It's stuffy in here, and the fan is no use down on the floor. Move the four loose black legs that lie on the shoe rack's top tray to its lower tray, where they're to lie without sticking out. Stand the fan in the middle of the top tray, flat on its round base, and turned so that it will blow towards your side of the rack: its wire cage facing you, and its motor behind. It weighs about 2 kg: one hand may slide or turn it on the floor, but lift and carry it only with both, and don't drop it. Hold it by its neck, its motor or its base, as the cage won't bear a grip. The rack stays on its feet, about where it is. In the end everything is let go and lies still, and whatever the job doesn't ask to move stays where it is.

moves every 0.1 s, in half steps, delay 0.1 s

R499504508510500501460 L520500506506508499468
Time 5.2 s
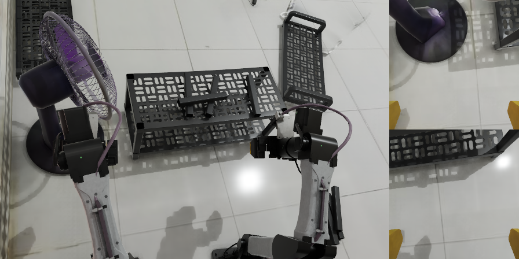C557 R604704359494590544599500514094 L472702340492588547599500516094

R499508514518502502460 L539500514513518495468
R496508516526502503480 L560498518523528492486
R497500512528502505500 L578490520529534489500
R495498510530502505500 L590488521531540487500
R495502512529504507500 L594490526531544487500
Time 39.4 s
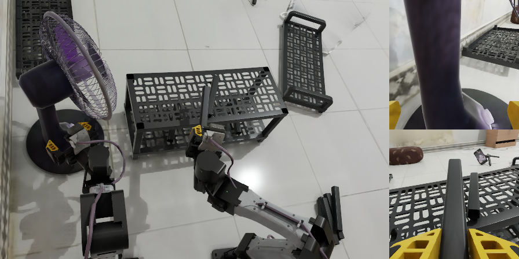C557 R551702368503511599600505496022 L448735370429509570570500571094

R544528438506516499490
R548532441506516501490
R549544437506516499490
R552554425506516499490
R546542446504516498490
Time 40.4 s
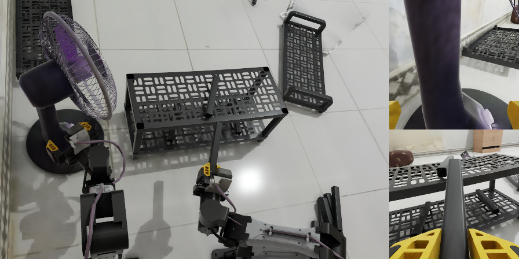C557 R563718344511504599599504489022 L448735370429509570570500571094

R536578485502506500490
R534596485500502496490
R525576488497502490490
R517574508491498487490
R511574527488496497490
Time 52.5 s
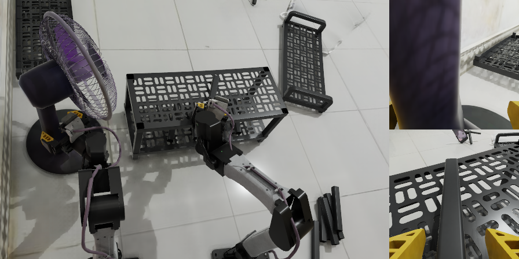C557 R561714397519530594598501479052 L439736378419503559559500581094

R493502505 L487496509500494504500
R493502505 L487498509
R495502506 L487498509
R495502506 L489498509
R496502504 L489498509
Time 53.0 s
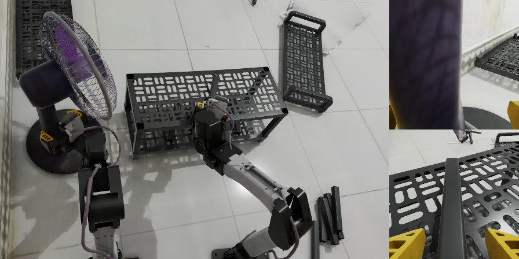C557 R561713397519530594598501480052 L439736378419503559559500581094

R494502503 L489496509
R496504504 L489498509
R496502504 L489498509
R494504503 L489498509
R494504503 L489498509
R494502503 L489498509
R496502504 L491498507
R496504504 L494498503
R496502504 L496498502
R494504503
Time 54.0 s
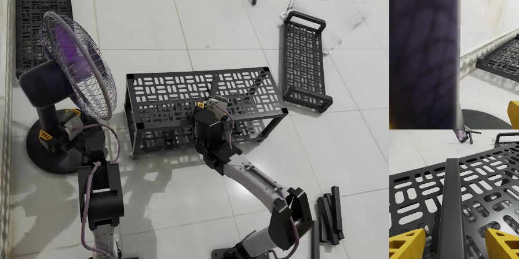C557 R561713397519530594598501480052 L438736379418502557557501582094

R494504503
R496504504
R494504503
R494504503
R496504504
R496502504
R496504504
R496504504
R494504503500496498460
R496504504500496498460
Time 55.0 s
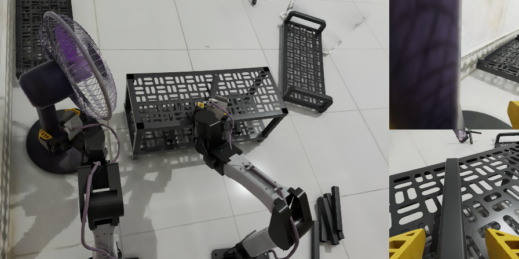C557 R561713397519529594598501480042 L437736379418502557557501582094

R496504504500496498469
R496506504498496498479
R496506504498498498479
R496506502498498498479
R493488505502498500490
R491472509506498503490
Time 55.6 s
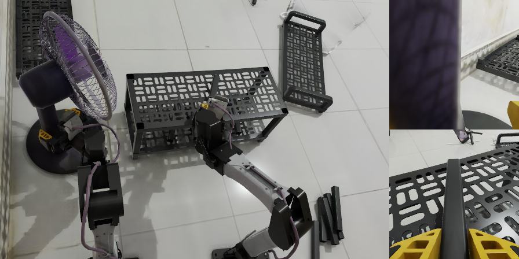C557 R561713397519529594598502480022 L437736379418502557557501582094

R491460511510498505490
R491458511510498505490
R493472509506498503490
R493484507
R496498504
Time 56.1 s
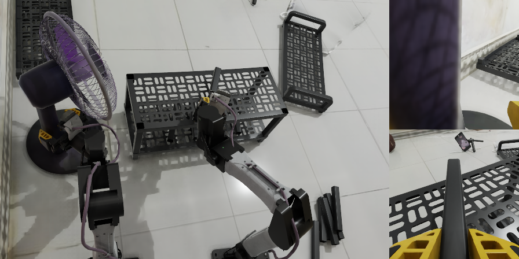C557 R559706399517525595598507480022 L437736379418502557557501582094

R496504504
R496504504
R496504504
R496504504
R496504504
R498502502
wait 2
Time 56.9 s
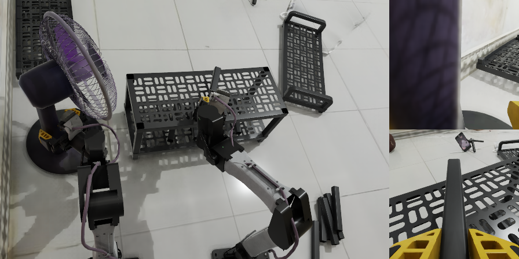C557 R559706399517525595598506481022 L437736379418502557557501582094

hold
R514488477504504498490
R529476453508510497490
R535476447508512497490
R547478432508516497490
R552488423508518497490
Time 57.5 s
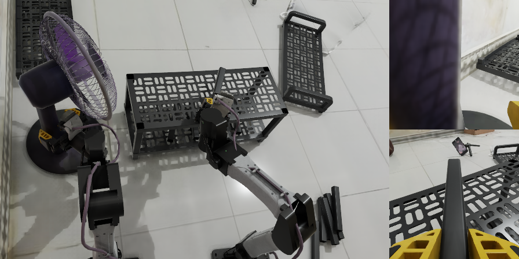C557 R562702395520522596597506478022 L437736379418502557557501582094

R557498411507520495490
R545500432507516495490
R547508432506518497490
R552522427505520494490
R557528415505520494490
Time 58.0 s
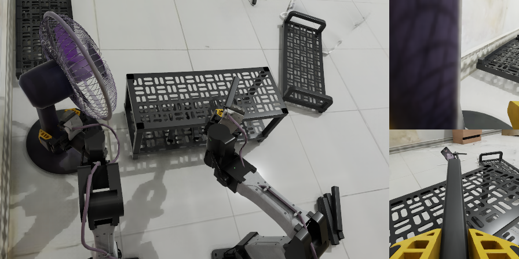C557 R570700383528516595595506471022 L437736379418502557557501582094

R547518434506518497490
R549522435506518497490
R551536431506518497490
R556546421507520495490
R546534438504518496490
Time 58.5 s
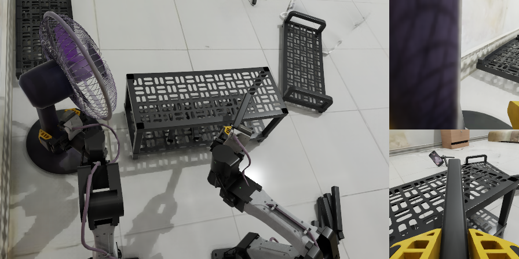C557 R577704370535511593593506464022 L437736379418502557557501582094

R546542442502516496490
R548556441502516496490
R553570433502514496490
R543552450504512498490
R538558462502510498490
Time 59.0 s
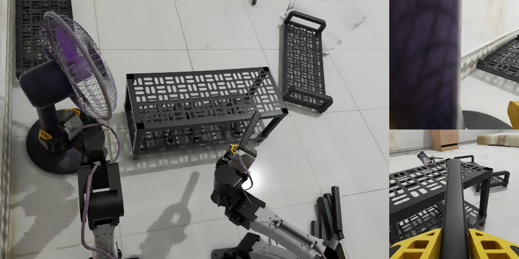C557 R585712360542509590591504458022 L437736379418502557557501582094

R535574467500508498490
R536594465496504496490
R527572473
R519572488494498499490
R514580501492492501490
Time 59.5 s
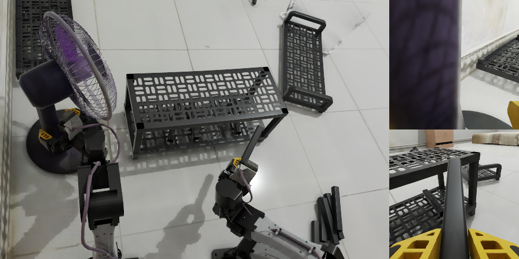C557 R590723355544508589590503456022 L437736379418502557557501582094

R511600511486486501490
R505584509484486498490
R491574527482478496490
R481564546484474500490
R478574556479468494490
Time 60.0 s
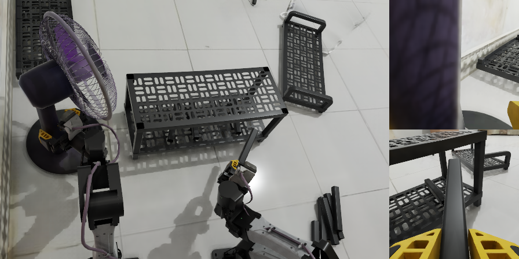C557 R592734359539513591592507460022 L437736379418502557557501582094

R470576561475460491490
R465564565479456492490
R459556570480454494490
R461536550486464495490
R458522554492464497490
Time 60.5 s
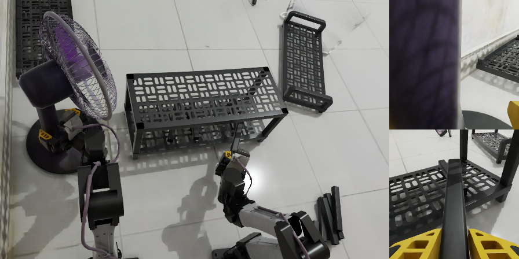C557 R589746373523523595597500476022 L437736379418502557557501582094

R461518564496464500490
R462524577494462499490
R465522553494468497490
R463520553498468500490
R466518557500470500490
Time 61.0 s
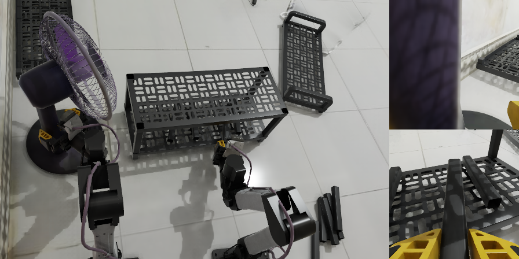C557 R584749387506526596600500494022 L437736379418502557557501582094

R472524559498472498490
R471520549498474498490
R477512528498480500490
R480510522498486500490
R486510521500490500490
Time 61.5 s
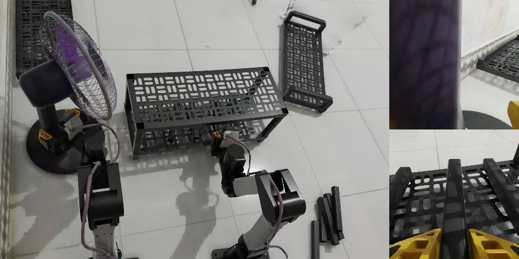C557 R581753398494526596600500506022 L437736379418502557557501582094

R490514521500494500490
R494516518
R494512516
R494510516
R495508514
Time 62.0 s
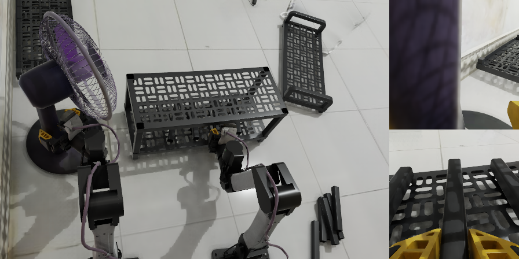C557 R580755402492526596600500509022 L437736379418502557557501582094

R497510514
R497508510
R498506504498496500524
R498504500498496500524
R498504500498498500519
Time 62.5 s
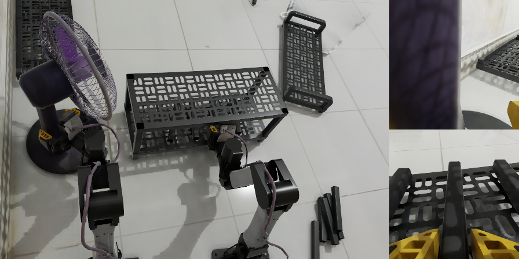C557 R579756405491526596600500509035 L437736379418502557557501582094

R498506498
R498506498
R498508496
R498508496
R498508496
R498508496
R496508496
R498508496
R498508496
R498508496
R498508496
R498508496
R498508496
R498506496
R498506496
R498504498
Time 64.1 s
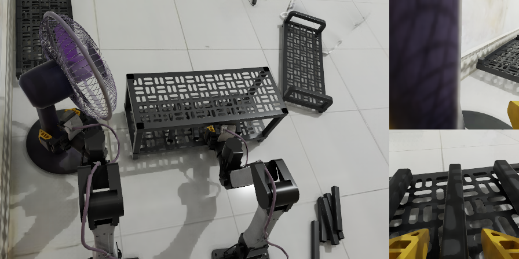C557 R579756405491526596600500510045 L437736379418502557557501582094

R498504498
R498504498
R498504498
R498504498
R498504498
hold
R498504498
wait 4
L500500500500500500460
L500500500500500500460
L502500500500500500460
L502500500500502500460
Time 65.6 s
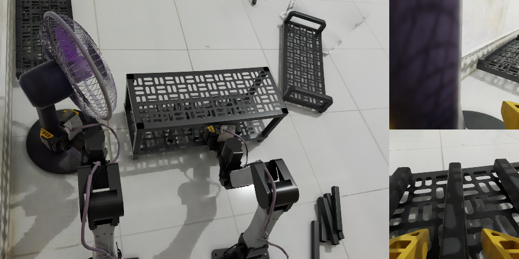C557 R579756405491526596600500510045 L437736379418502557557501582082

L500500500500502500460
L503502490500508500490
L506504480498514500490
L512506465498526500490
L517508451496536500490
L524510446496544500490
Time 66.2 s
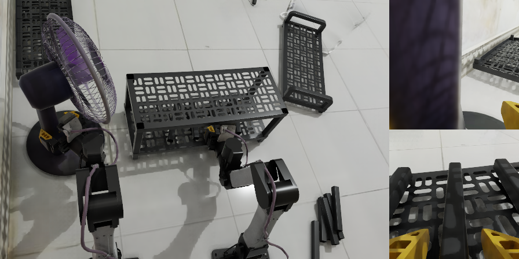C557 R579756405491526596600500510045 L438736378423501563563501577082

L524512444494546499490
R505494468 L524512446494544499490
R508486441 L525512450494542499490
R508472442 L522512460496534500490
R486460442508494503500 L528512465496534500490
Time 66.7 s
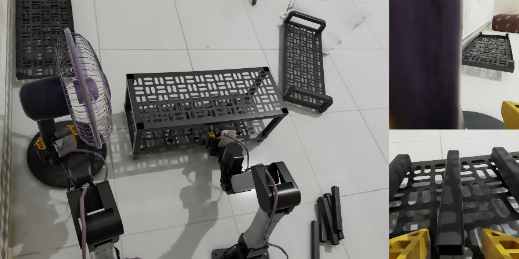C557 R581758399491530595600499510045 L441736369442501582582500558082

R468458438510490503500 L532512465496536500490
R464462438510490503500 L532510463496536500490
R453462447512486505529 L536512463494538499490
R444468452512484505529 L542512464494540499490
R442474454510484505513 L544510466496540500490
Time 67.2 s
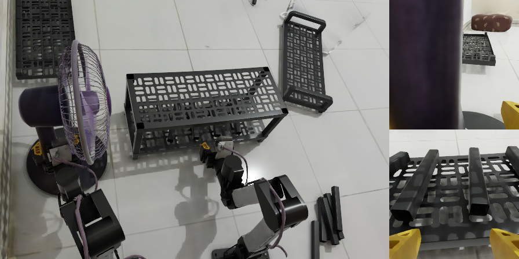C557 R573756386481529594598500520067 L442736363458501591591500542082

R438478456510484505521 L552510467496544500490
R436476459510482505521 L558512468496546500490
R438478462509484507510 L563510468496548500490
R438480462507482507500 L571510469496550500490
R434484461507482507500 L580510468496554500490
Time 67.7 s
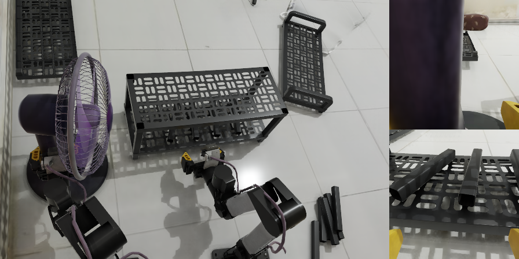C557 R558755376465526590593500536094 L444736358474502597597500526082

R437490464506482505500 L583510470498556500490
R436496461504482504500 L592510469498558500490
R434502461502482504500 L598510468498560500490
R436500461502482504500 L600510468498560500490
R433500463502482504500 L608510467498562500490
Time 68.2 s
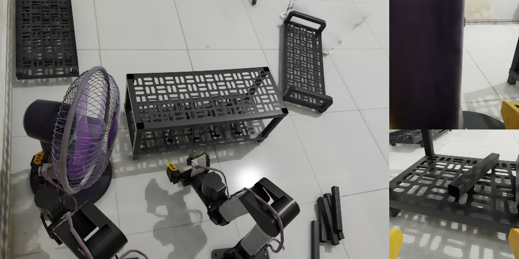C557 R543755367450523583586500552094 L449736353493501600600500507082

R429494465503480506500 L612510463496564500490
R431490469505482507500 L610510463496562500490
R425484470505480509500 L615508459498564502490
R419480470507480509500 L619508458500566500490
R419480470507480511500 L617508455500564500490
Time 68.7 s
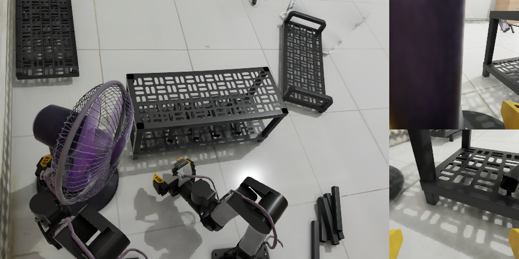C557 R530758358437523574576500565094 L456736349512502599599499488082

R419482468507478509500 L615508455498562500490
R417484466505478509500 L609508457498560500490
R419482466505478509500 L605506456500558500490
R415482461507476511500 L594508461502550500490
R413482461507476511500 L584508466500544500490
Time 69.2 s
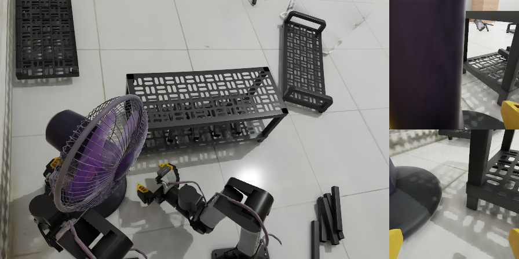C557 R516759350426521564566501575094 L464736346529502596596499471082

R418486460507476509500 L571508471500538500490
R416484457507474509500 L548504479500524502490
R418482458507476509500 L538506484500518502490
R422482460507476509500 L529504487502512502490
R441482470507482509500 L527504489502512502490
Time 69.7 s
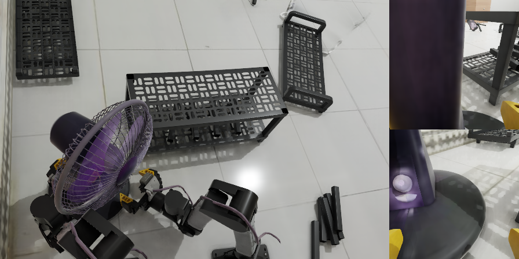C557 R501760341417518552553501585094 L467736345533502595595499467082

R450482477507486507500 L519504490500508502490
R454482477507486507500 L515504491500504502490
R454480479505488509500 L511502493502502504490
R458482480505488507500 L511502495502500504490
R463482484505490507500 L506502497
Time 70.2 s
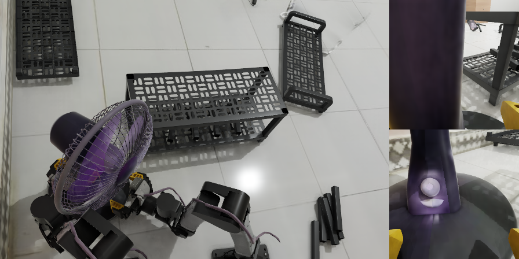C557 R494761337412516545546501589094 L467736345533502595595499467082

R465480486505490507500 L504502498500498504490
R467482487505492507500 L502502498500496504490
R467484487505492507500 L500500498502496504490
R469484485505492507500 L498502500502494504490
R473482489503494506500 L498502500502494504490
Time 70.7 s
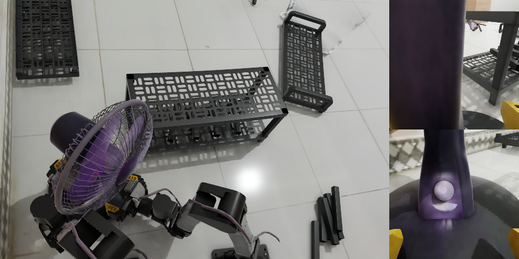C557 R490761334410516542542500591094 L467736345533502595595499467082

R477478492503494506500 L498502500502494504490
R480478496503496506500 L498502500502494504490
R482480496503496506500 L498502500502494504490
R482480496503496506500 L498502500502494504490
R482480496503498506500 L498502500502494504490
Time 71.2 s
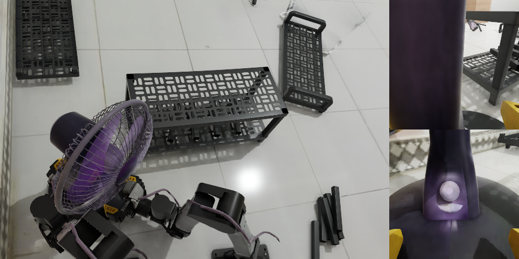C557 R489761333410515540540500591094 L467736345533502595595499467082

R482480498503498506500 L498502500502494504490
R484480498503498506500 L498502500502494504490
R484480498503498506500 L498502500502494504490
R484482498503498506500 L498502500502494504490
R484480498503498506500 L498502500502494504490
R484480498503498506500 L498502500502494504490
R484480498503498506500 L498502500502494504490
R484480498503498506500 L498502500502494504490
R484480498503498506500 L498502500502494504490
R486484499504498504500 L498502500502494504490
R492490499 L498502500502494504490
R496494500 L498502500502494504490
R498496500 L498502500502494504490
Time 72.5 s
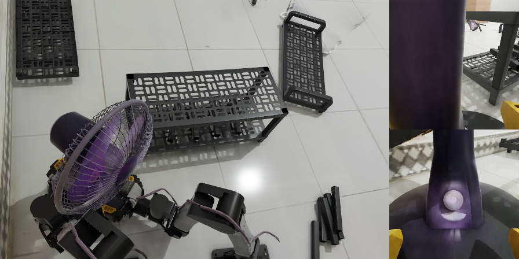C557 R487760333409513540540500592094 L467736345533502595595499467082

R498496500 L498502500502494504490
R498496500 L498502500502494504490
R498496500 L498502500502494504490
R498496500 L498502500502494504490
R498496500 L498502500502494504490
L498502500502494504490
L498502500502494504490
R477500508500502502500 L498502500500496502490
R458500516 L500500500500498502490
R452506519500504500500 L500500500500500500490
R471514513
R479514512
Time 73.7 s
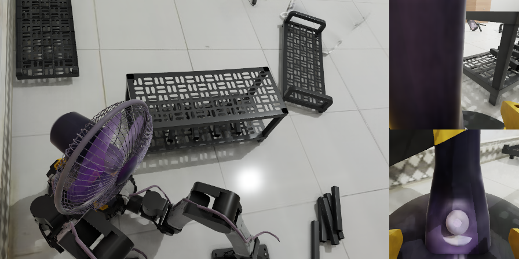C557 R480758335408510539539500592094 L467736345533502595595499467082

R480514514498506498500
R478514516498506498500
R482514514498506498500
R486514515498506496500
R488514515498506496500
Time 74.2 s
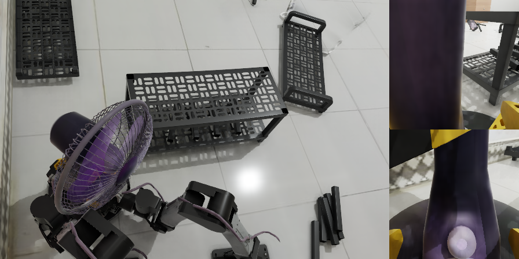C557 R475758337408509539539500592094 L467736345533502595595499467082

R488514515498506498500
R488514515498506498500
R495516514498506496500
R499514510498506496500
R503514510498506496500
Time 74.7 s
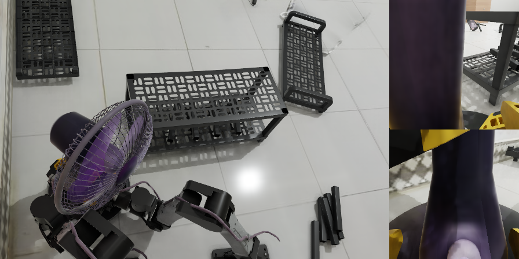C557 R472758338408508539539500592094 L467736345533502595595499467082

R503514508498506496500
R505514509498506496500
R505514509498506496500
R503514508498506496500
R503514508498506496500
R503514508498506496500
R505514509498506496500
R505516509498506496500
R503512506
R503510506
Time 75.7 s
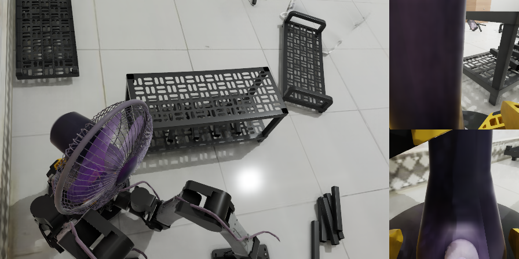C557 R472759339409509540540500592094 L467736345533502595595499467082

R504508504
R502508504
R502508504
R504508504
R504508504
R504508504
R502508504
R504508504
R502508502
R502506502
R502508502
R502506502
R502506502
R502506502
R502506502
R502506502498502498460
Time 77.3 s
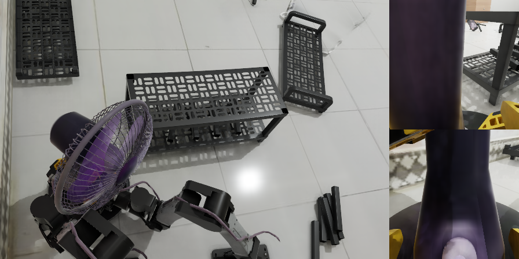C557 R472759339409509541541500591094 L467736345533502595595499467082

R502506502498500498460
R500504496498498500460
R498504496498498500460
R498504496498498500460
R494454495503498508490 L500468502505502507490
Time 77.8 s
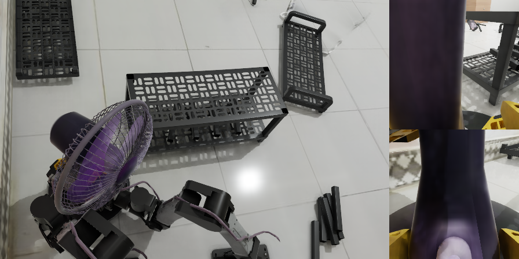C557 R472759340410510543543499590076 L467736345533502595595499467082

R490404495506498519490 L498434502511504515490
R493356493506500521490 L502392500512506517490
R497308492508502525490 L508350497516508520490
R497318494511504529490 L510358499520508524490
R498342500513506533490 L512380501523510526490
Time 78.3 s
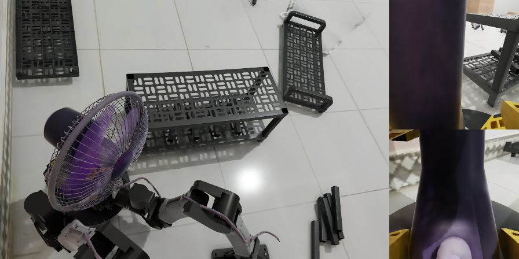C557 R472754339410514541541500591076 L465730345531505595595495469082

R502334496509508531490 L516374498520510524490
R503348494507504527490 L514388499516508522490
R502350496509506531490 L514390499520508524490
R504324496511508533490 L519362496521510526490
R505338494509506531490 L517376496520510524490
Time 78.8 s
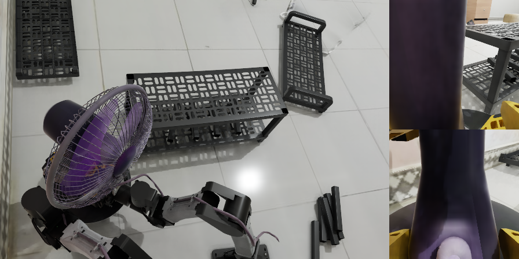C557 R473746339410513543543500590076 L466722344533504594594495468082

R502342496511506533490 L517380496521508526490
R504318496511506533490 L521356494521510526490
R503330494509504531490 L517370494519508526490
R502336496511504533490 L517376494521508528490
R500354498513504535490 L517392494523506528490
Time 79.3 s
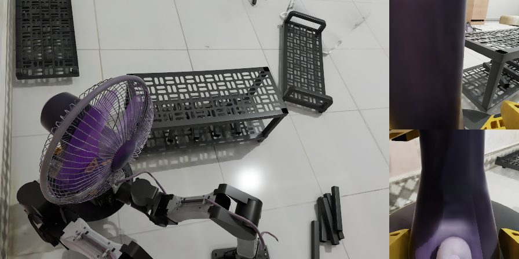C557 R474738338412514545545499589076 L467715344535504594594494465082

R505328492511504533490 L523368490521508526490
R505332492509504531490 L523372490519508526490
R505336494511504533490 L523376490521508528490
R503352494513504535490 L523390490523506530490
R509328491509504533490 L525368486519508526490
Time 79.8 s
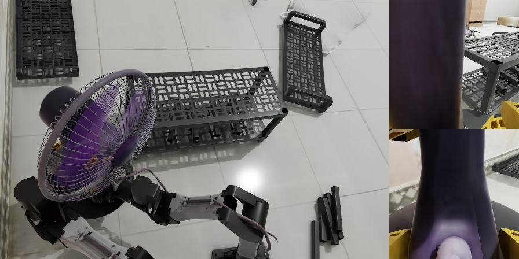C557 R474732338412514546546499589076 L467709344536504593593495464082

R509332491509504533490 L525372486519508526490
R509336493511504535490 L527374487523508528490
R507352493513502535490 L527390487523506528490
R511326489509504533490 L532366485519508526490
R511330489509504533490 L530370485519508526490
